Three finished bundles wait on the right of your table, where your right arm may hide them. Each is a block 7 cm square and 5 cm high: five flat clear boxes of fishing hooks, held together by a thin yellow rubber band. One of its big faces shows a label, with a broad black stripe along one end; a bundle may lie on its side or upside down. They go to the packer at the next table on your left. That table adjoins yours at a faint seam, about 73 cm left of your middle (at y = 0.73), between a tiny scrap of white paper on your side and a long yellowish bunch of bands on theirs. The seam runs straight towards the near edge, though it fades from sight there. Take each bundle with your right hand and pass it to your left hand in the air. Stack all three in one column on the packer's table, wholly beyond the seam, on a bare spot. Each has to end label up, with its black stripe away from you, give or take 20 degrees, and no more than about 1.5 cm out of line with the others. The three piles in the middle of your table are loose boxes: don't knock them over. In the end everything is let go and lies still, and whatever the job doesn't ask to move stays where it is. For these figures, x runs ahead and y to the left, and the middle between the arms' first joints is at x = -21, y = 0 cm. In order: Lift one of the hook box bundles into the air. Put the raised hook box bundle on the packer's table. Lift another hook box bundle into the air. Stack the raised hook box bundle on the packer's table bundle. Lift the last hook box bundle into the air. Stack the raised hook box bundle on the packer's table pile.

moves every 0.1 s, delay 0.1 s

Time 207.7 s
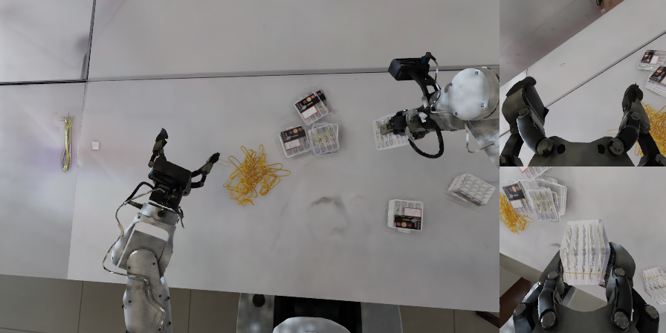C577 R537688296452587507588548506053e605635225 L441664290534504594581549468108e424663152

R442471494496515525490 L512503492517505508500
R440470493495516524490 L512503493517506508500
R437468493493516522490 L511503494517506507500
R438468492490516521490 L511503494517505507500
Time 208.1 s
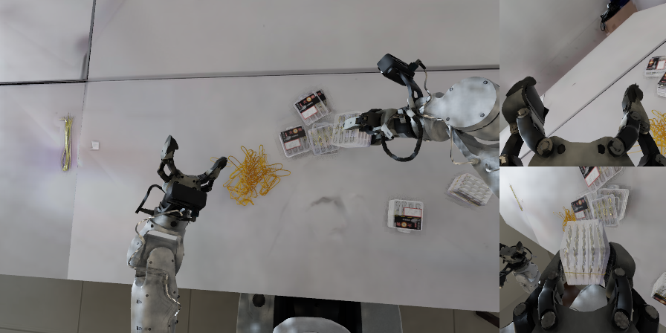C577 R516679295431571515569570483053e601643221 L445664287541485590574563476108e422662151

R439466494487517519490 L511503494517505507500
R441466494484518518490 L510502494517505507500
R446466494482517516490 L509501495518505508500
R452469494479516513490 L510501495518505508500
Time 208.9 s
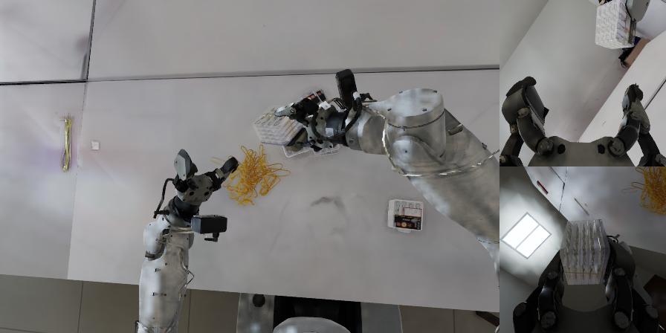C577 R480658295417551522517560422053e585648226 L454663280560451563557582510108e421666165

R470480495462518508490e474494513 L512496504510503504500
R475482495463515507490e479491514 L513493509506501502500
R484487497474510504490e487490511 L511492508503501501500
R491491500487505502490 L508494506
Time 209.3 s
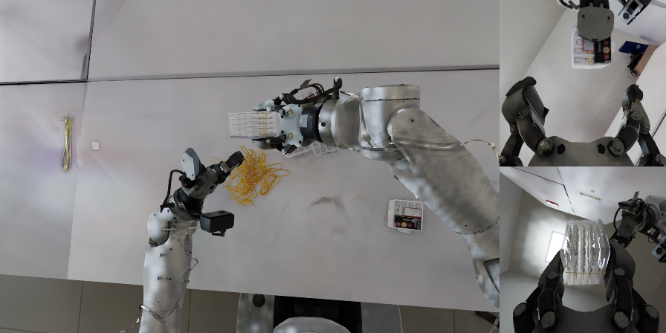C577 R472653294416552515498525403053e579647230 L458661283563448558554583515108e421667170

R497495502495503501490 L504497503
R499496501 L502498501
R500496501
R500496501
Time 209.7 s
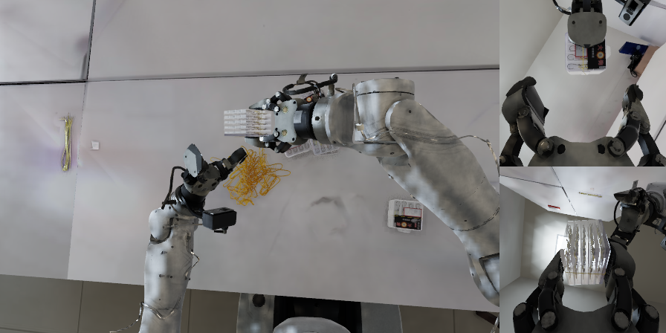C577 R472653294416553515495520402053e577646231 L458660283563448558554583515108e422667171

R500496501
R500496501
R500496500
R500497500
hold
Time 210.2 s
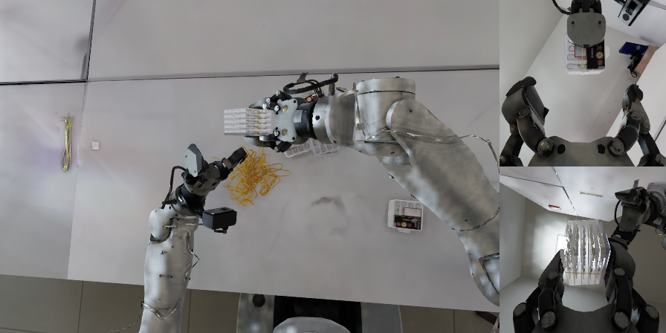C577 R472652294416552515495520402053e578645231 L459660283563448558554583515108e422667171

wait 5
L504498504
L508495507
L515489514
L520485519501501499500
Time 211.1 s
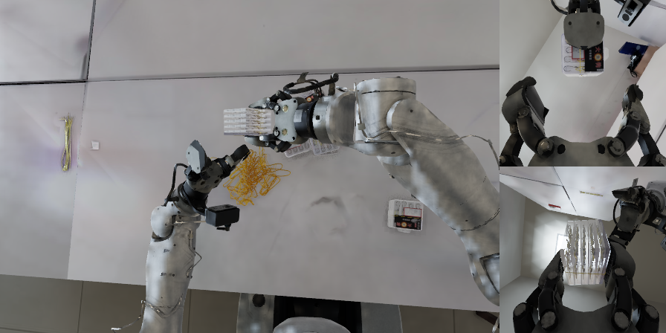C577 R472652294416552515495520402053e578645231 L462659287563449559554583514108e423668174

L520483518
L517486515
L511491509
L506494505
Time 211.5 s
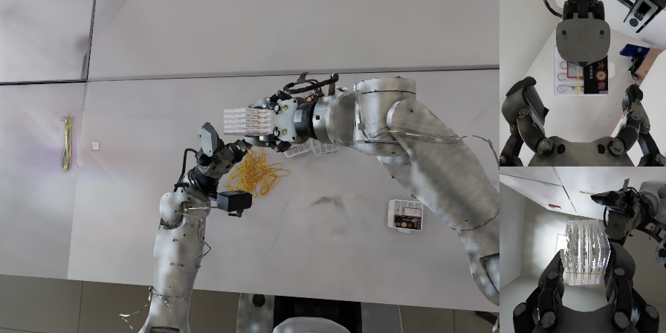C577 R472652294416552515495520402053e578645231 L469653293563448557555582515108e425668178

L502498503
hold
hold
hold
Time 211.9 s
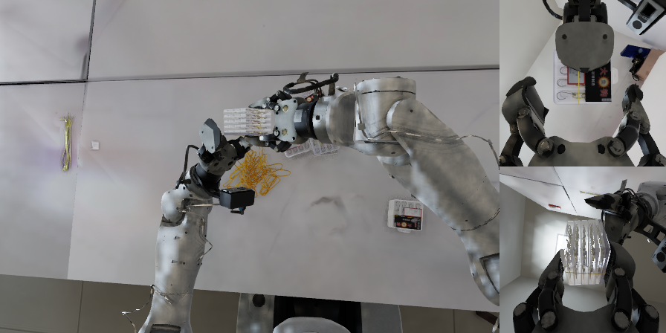C577 R472652294416552515495520402053e578645231 L469652293563447557555582515108e425668179

L500501500499500500460
L500501500499500500460
L500500499500500500460
L500500499500500500460
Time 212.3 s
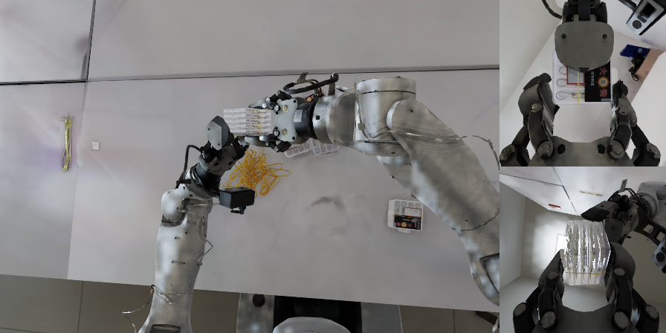C577 R472652294416552515495520402053e578645231 L469652294563448557555582515076e425668179

L500500499500500500460
L500500499500500500460
L500500500500500500460
hold
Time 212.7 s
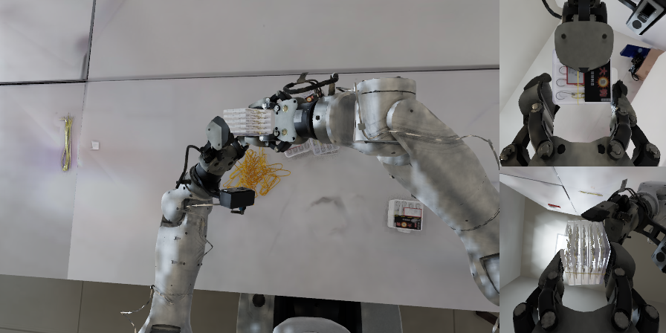C577 R472652294416552515495520402053e578645231 L469652293563448558555582515076e425668179

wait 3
R500501500500500500540
R500501500500500500540
R500501500500500500534
R500501500500500500514
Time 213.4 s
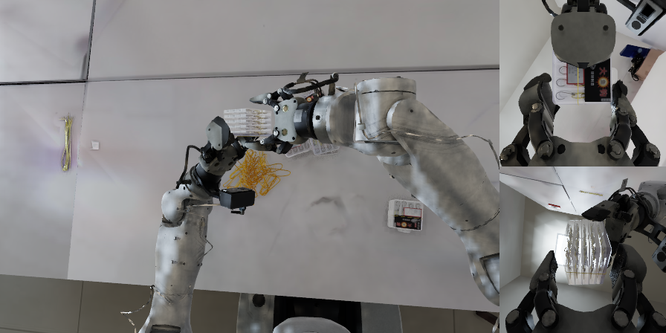C577 R472652294416552515495520402090e578645231 L470652293563448557555582515076e425668179

hold
hold
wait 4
R506497499 L498501498
R511494498 L496503497
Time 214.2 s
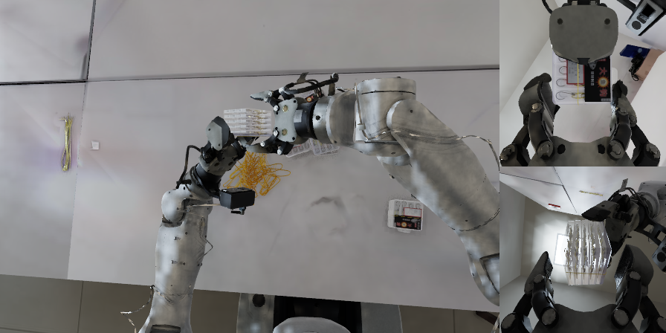C577 R473651294416552515495520402091e580645230 L469653293563448557555582514076e425668178

R521489496503498500500 L488508491499499499490
R527487494505496500500 L480512486498499498490
R528495494513492499500 L466518481493496494490
R524504493520488498500e530494492 L455520480489493490490
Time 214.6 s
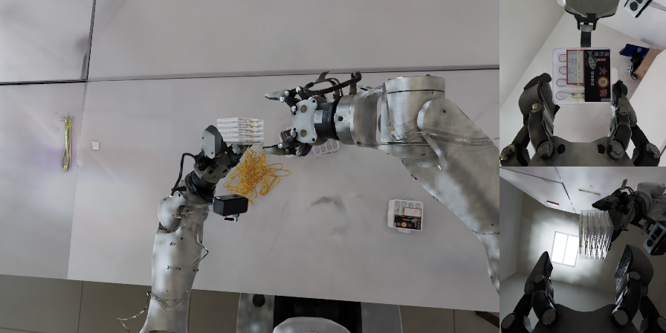C577 R483648292415550515504534406091e588644228 L459658287557448563560579511076e423667170

R523513491523486497500e529495490 L447522478484490486490
R524518490525484495500 L443521478482488483490
R524520488524483496500 L443522476482487482490
R527521488523482496500 L443522476483486481490
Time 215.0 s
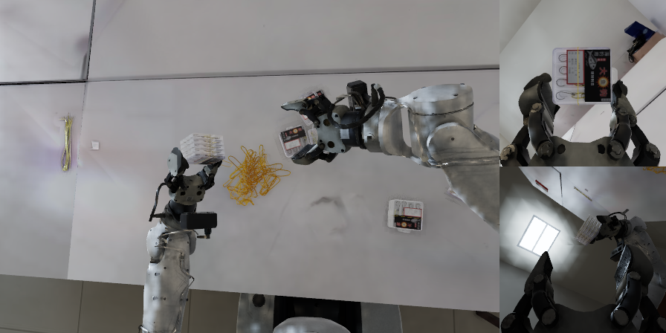C577 R492654288414549513526564428091e600640224 L435667280532455584577563504076e424664154

R533524487523481494500e537471493 L443522476483485481490
R538526488524480494500e537465493 L443521476483484481490
R545530488523479491500 L444521475485483481490
R547531488521479491500 L445520475485482481490
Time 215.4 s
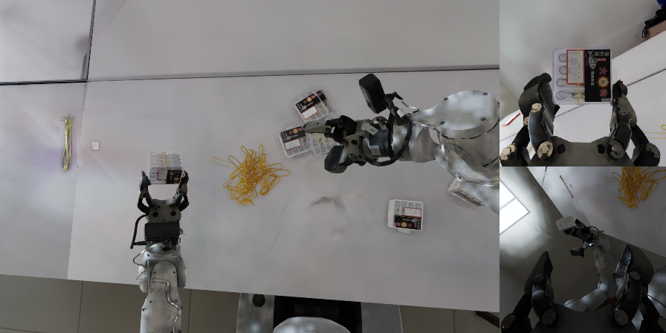C577 R507664281415553504549580466091e612631220 L411676271499474596591541512076e429659141

R552532491519480490500 L447520475486482481490
R556534491517480489500 L448518475487481481490
R559533492515479488500 L449518475487480482490
R560533493513480486500 L451516476488480482490
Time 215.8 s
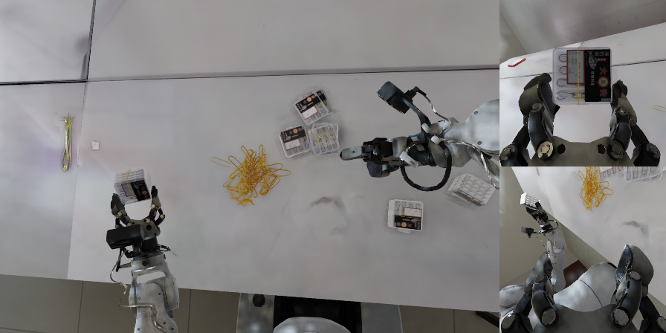C577 R526676276424564493564576502091e618626217 L392685263471496596593521529076e435656134

R560532494512480485500e507496493 L451516476489480482490
R560531494511479484500e506497494 L452516477489479483490
R557530495510480483500 L452515477489478483490
R557529495509480481500 L454513479490478484490
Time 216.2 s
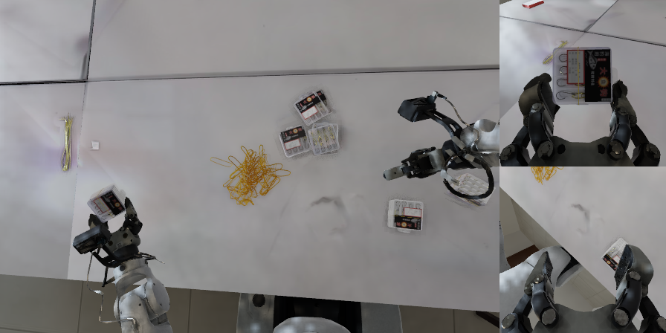C577 R550689272445582485574556537091e621623214 L372694253446525581584505555075e440657135

R554526495508479480500 L454513479491477485490
R552524495508480479500 L455514479491477484490
R549522495507480479500 L455514480492477484490
R545521494506479479500 L453513480492476486490
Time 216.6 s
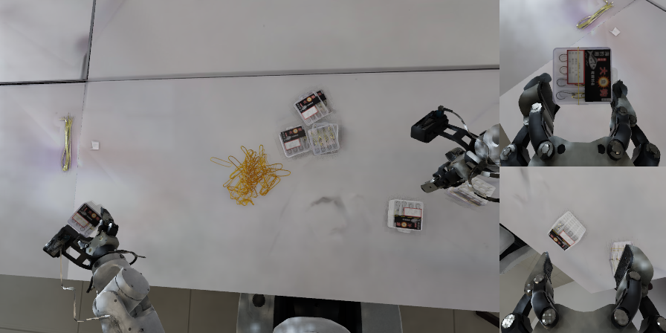C577 R575701269483597484570523568091e622620214 L351703242431554549557498582075e436662145

R540518495506480479500 L455514481491477487490
R536517494505481480500e501490502 L457513482492478487490
R525512495503486486500e501488503 L468508487495484491490
R517507497502491490500 L478504492497489495490
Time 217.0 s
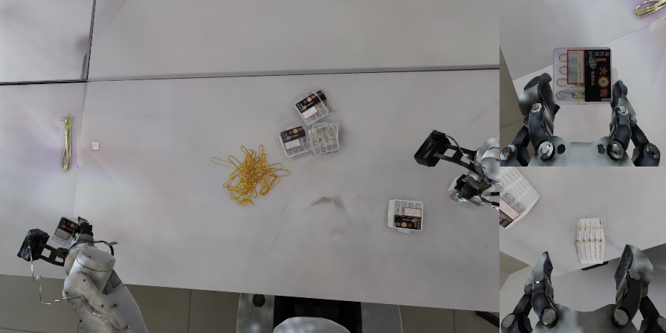C577 R589708267512599489556503583091e622618214 L336709235432569523532500595075e428665155

R507503500502496496500 L489502496498495498490
L495499500
hold
hold
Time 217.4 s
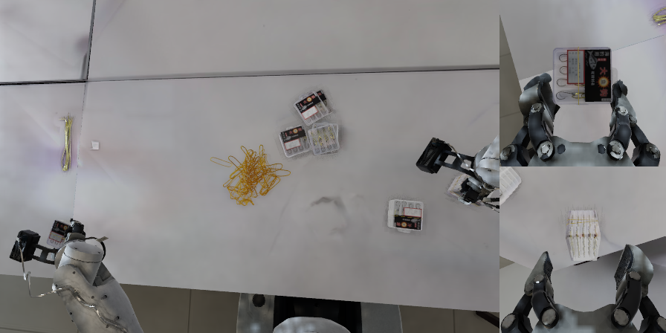C577 R589708267514599491554500584091e622618214 L334709234432570520529501596075e424666160

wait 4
R500506498 L493501500500497500490
R501512497500499500500 L486503499500495500490
R503522495 L473506499500491500490
R504528495 L463509498500487500490
R504522496e495502506 L458511499500486500490
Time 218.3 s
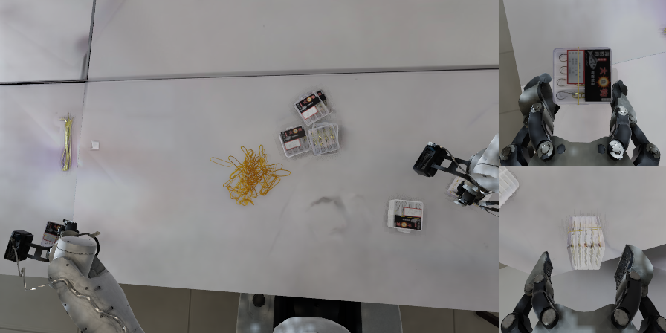C577 R590716266513599491553500585091e622619215 L324712233429570512518501598075e421666166

R503514498e496498507 L458512499501486500490
R503505502 L466513499501489500490e488497538
R503501502 L475514500500493499490e492496532
R502500502 L488515501500497498490
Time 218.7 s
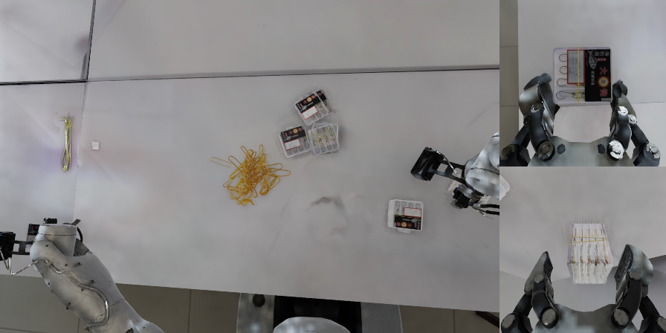C577 R590719265514599491553501585091e621619216 L309717233428570501503501600075e415665180

R502500501 L494513501
L498511500
Re498494504 L500507500
Re498494504 L500502500
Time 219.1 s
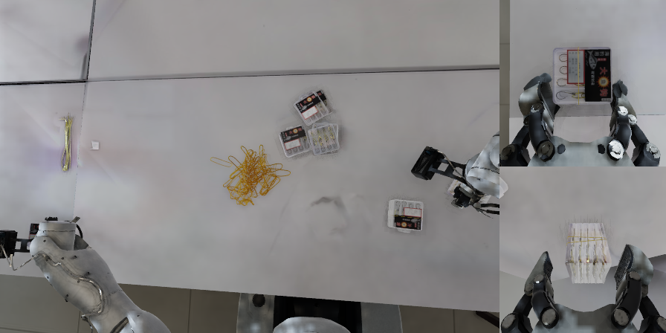C577 R590719265514599490553501585091e621618216 L308721233429570500502502600075e414664183

R502499501
R500500501
hold
hold
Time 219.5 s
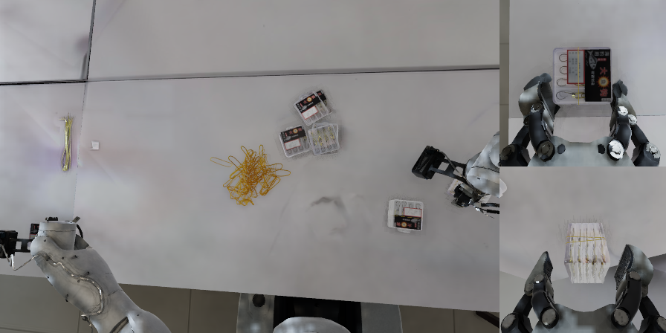C577 R591719265514599491553501585091e621618217 L308721233429570500502502600075e414664183

hold
hold
hold
hold
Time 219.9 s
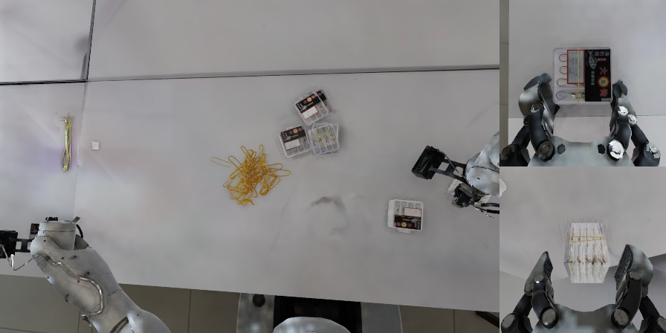C577 R590719265514599491553501585091e621617217 L308721233429570501502501600075e414664183

hold
R500500500500500500460 L500501500500500500533
R500500500500500500460 L500501500500500500533
R500500500500500500460 L500501500500500500528
R500500500500500500460 L500501500500500500509
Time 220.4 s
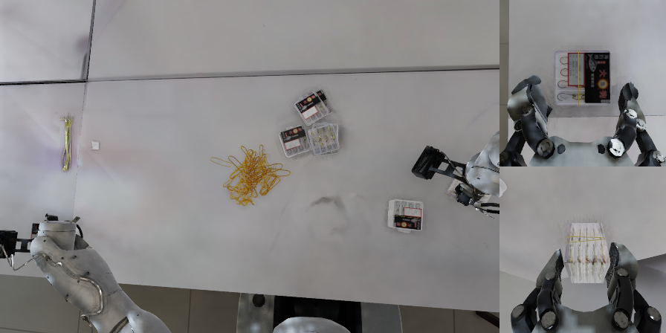C577 R590719265514599491553501585053e621617217 L308721233429570501502501600107e414664183

R500500499500500500460
R500500499500500500460
R500500500500500500460
hold
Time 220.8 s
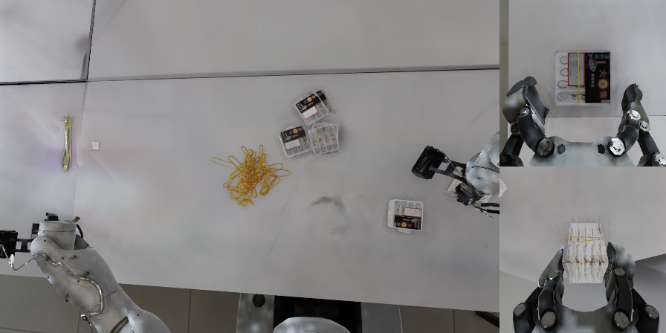C577 R590719265514599491553501585053e621617217 L308721233429570501502501600107e415665182

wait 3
R500498500 L504495500
R500497500 L507490500500501500500
R500485500 L513479500500503500500
R499475499 L518472499500504500500
R495461501 L526467502500509501500
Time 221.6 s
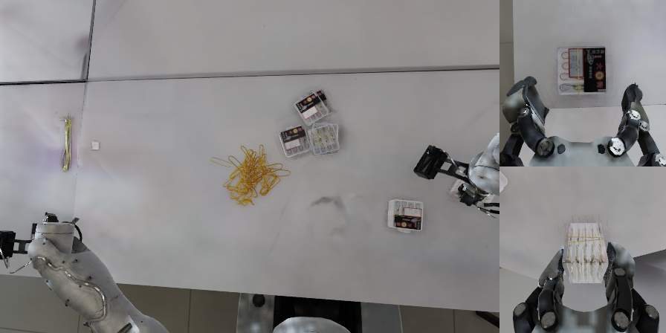C577 R591714265514598490554501584053e622615215 L313713233429571503505500600107e417665177

R493452501501500502490 L534467505500513501500e519505471
R479456502505504509490 L546470512501521500500e523504465
R467465501508508514490e512485483 L554472517504527498500
R453477498510510519490e512491482 L559475519506529495500
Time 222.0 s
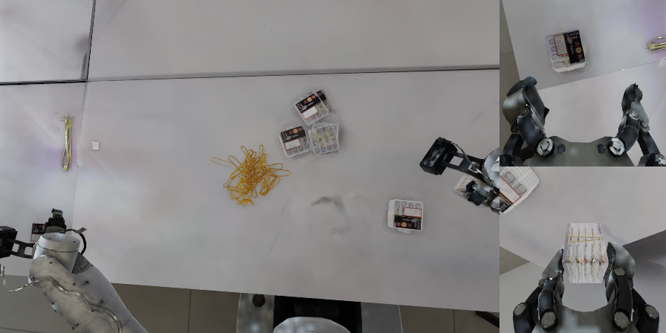C577 R583698265503600495560503580053e626610210 L331701239435571526534497594107e423667165

R445484498511512522490 L561477520508528493500
R440487496510513523490 L560477520509528493500
R439487496510513523490 L560479519509528492500
R438488496508513522490 L560480518508528493500
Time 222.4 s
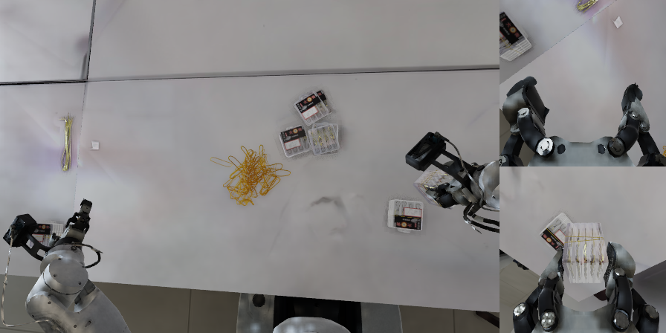C577 R560692266471595514573512568053e629610204 L357692250463572559569479569107e428665153

R438488496507513521490 L561481517508528494500
R437488497506513520490 L563483517507529494500
R435489497504512520490e493523508 L562484516507529494500
R434489499503511519490e488529513 L563484516507530495500
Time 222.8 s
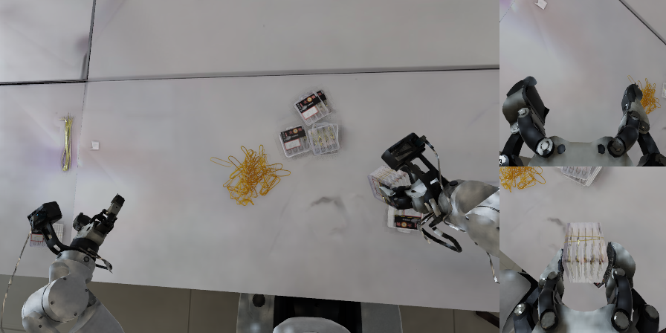C577 R535687268450581532580528552053e628616205 L384684257500565576588464531107e428663149

R434490499502512519490 L564485515506530496500
R434490500500511519490 L564486514506531497500e470490497
R434490501499511519490 L564486514506532497500e463487500
R436490507498512518490 L563491510504532498500
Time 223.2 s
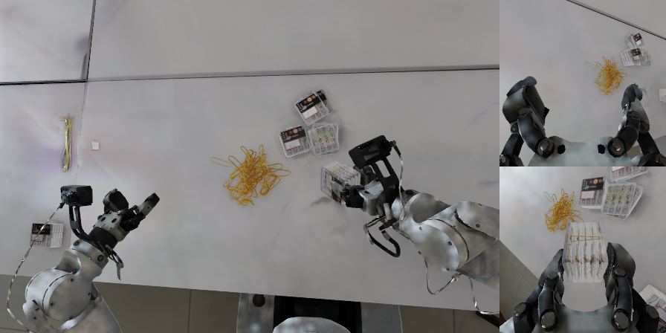C577 R509683270438564545578549538053e619629212 L411676264538556574590458485107e419660150

R438492509496512517490 L562491510505532499500
R438492511494512517490e453549510 L561490510506532499500e460488525
R437492512493512517490e447551504 L559491510506532499500e456484531
R441493514491513518490 L551499508503526501500
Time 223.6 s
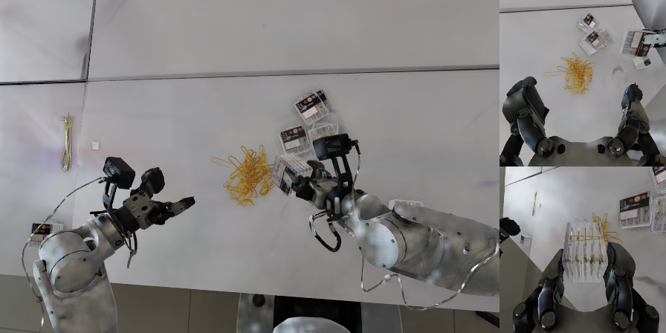C577 R484679275433552553570569520053e602645218 L437672267570549553571460443107e406657158

R444494514490512517490 L545503510503519501500
R459496512492509512490 L532505508502511500500
R472497508495506508490 L518506506500504500500e492496510
R488498506498503504490 L508504503e492494503
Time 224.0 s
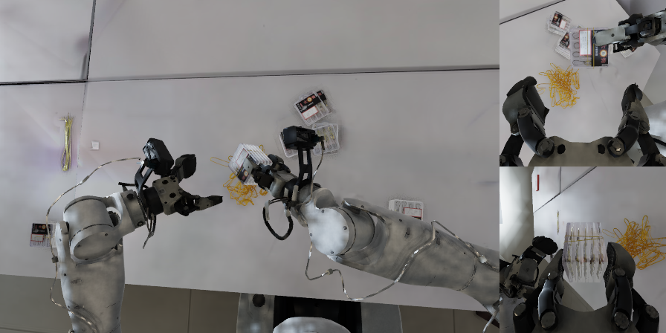C577 R466677280431546557557582503053e586656218 L450673271578547541560462430107e400656167

R496498502 L502504499
R500498502 L501503499
L500502500
hold
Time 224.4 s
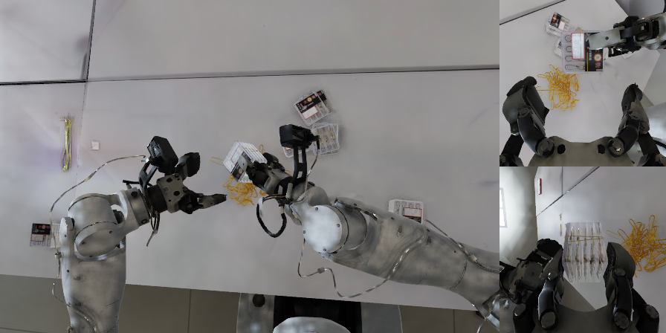C577 R466677280431545557557582503053e584657218 L450673271578548541560462430107e399655168

hold
hold
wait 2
L505503502
L510506504
